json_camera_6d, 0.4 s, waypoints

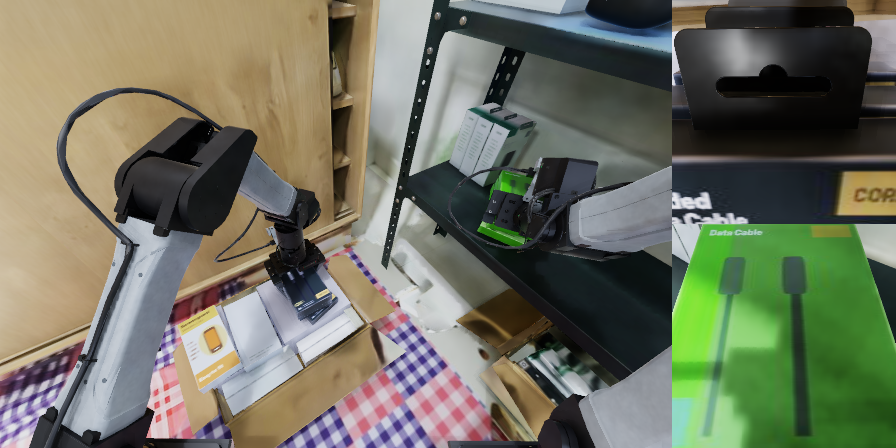R 389 -24 581, 37 -15 92, 90 31 -31, 93. L -98 135 700, 1 71 70, 86 -37 36, 87. Camera 863, 0 -70 -72
{"right": {"position": [0.389, -0.024, 0.581], "rotation": [0.240, -0.939, -0.246, 0.899, 0.311, -0.309], "gripper": 0.093}, "left": {"position": [-0.098, 0.135, 0.700], "rotation": [-0.511, -0.603, 0.613, 0.859, -0.365, 0.358], "gripper": 0.087}}

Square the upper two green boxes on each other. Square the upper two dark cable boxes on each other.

{"right": {"position": [0.389, -0.023, 0.582], "rotation": [0.240, -0.938, -0.250, 0.898, 0.312, -0.311], "gripper": 0.073}, "left": {"position": [-0.098, 0.134, 0.701], "rotation": [-0.517, -0.605, 0.606, 0.856, -0.369, 0.362], "gripper": 0.098}}
